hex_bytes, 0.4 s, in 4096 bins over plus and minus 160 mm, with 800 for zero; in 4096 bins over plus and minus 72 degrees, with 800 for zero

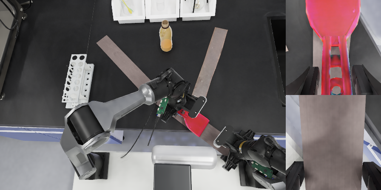R 211 832 80, -14 98 11, 64 1 77, 64. L 26 759 227, 9 99 -5, -59 1 -81, 35. Camera 834, -13 93 35, 99 14 0

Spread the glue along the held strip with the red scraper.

800800800800800800C1A5837D87CC8047DC7FDFFF
